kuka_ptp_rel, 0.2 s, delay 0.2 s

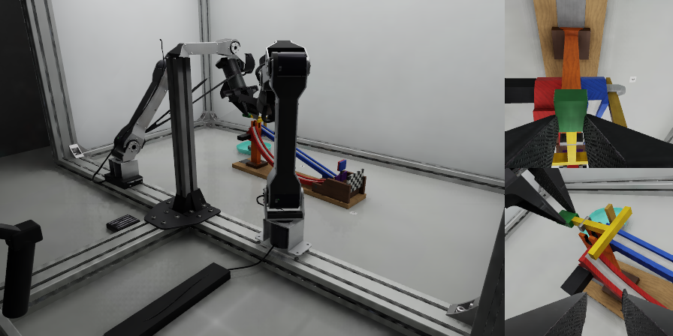R joints 42 91 65 -11 -4 21, 334 23 216, 53 58 -62, 51 -80 -31, 26. L joints -8 128 127 -87 30 -93, 420 149 202, -4 -50 -86, 100 -9 1, 20. Camera -594 -693 500, 72 59 -36, 63 -78 0

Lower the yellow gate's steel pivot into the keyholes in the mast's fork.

R: GRIP(26.3)
L: PTP_REL {A1 0.06, A2 -0.14, A3 -0.36, A4 0.20, A5 0.23, A6 -0.40}
L: GRIP(0.0)
